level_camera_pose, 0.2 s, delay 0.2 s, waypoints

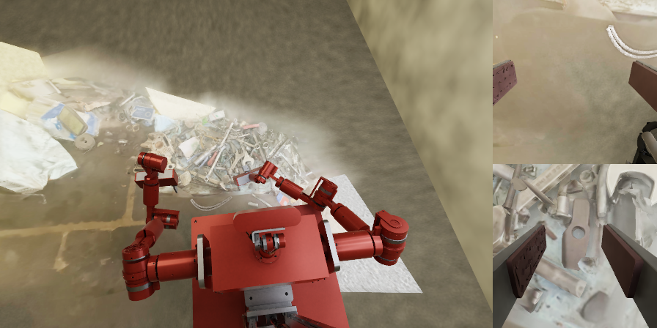R -50 1337 621, -29 83 48, 91 8 41, 45. L -411 1173 457, -1 100 -5, 100 1 9, 94. Camera 1395, -2 89 45, 100 2 0
R488834405471583548591508541045 L397793364499600495600501509094

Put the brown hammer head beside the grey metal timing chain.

R487839406471583548591509541041 L397793364499600495600501510094
